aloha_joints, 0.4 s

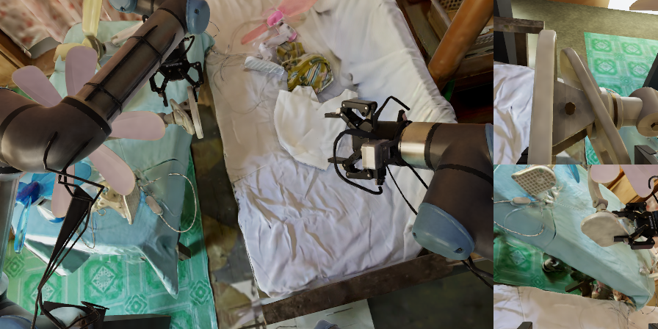R joints 68 -105 127 -117 -40 44, 468 -202 386, 35 68 -64, 77 18 61, 88. L joints 70 -34 41 -55 -114 -31, 623 178 224, -71 -18 -68, -32 94 9, 77. Camera 133 -114 1030, 37 10 -92, 12 -99 -6
[1.228, -0.593, 0.716, -0.959, -1.992, -0.545, 0.88, 1.184, -1.841, 2.212, -2.043, -0.706, 0.776, 1.00]

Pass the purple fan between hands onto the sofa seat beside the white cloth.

[1.251, -0.688, 0.903, -1.266, -2.276, -0.912, 0.42, 1.342, -1.485, 2.418, -2.997, -0.510, 1.691, 1.00]
